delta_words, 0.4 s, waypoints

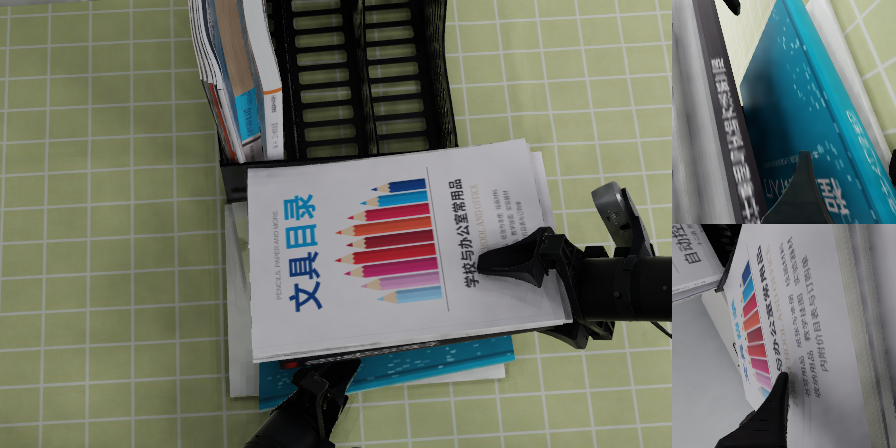R 166 954 230, -82 56 13, 48 79 -38, 81. L 5 1030 151, 54 49 68, -20 87 -46, 55. Camera 1071, 0 96 30, 100 0 0

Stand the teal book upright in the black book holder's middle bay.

R right 2 down 5 away 2 tipnear 3 cw 2 tipright 1 close 35 L away 9 ccw 2 tipright 1 close 3
